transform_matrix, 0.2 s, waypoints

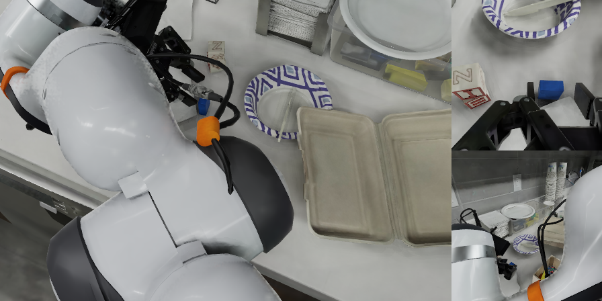R 600 295 55, -2 -73 -69, -100 2 1, 49. Camera 91 133 799, 47 10 -88, 20 -98 0
matrix: -0.013 -1.000 -0.021 0.600 -0.688 0.025 -0.725 0.295 0.726 0.005 -0.688 0.055; gripper: 0.049

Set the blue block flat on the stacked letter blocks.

matrix: -0.029 -0.999 -0.044 0.600 -0.693 0.052 -0.719 0.290 0.721 0.010 -0.693 0.042; gripper: 0.043
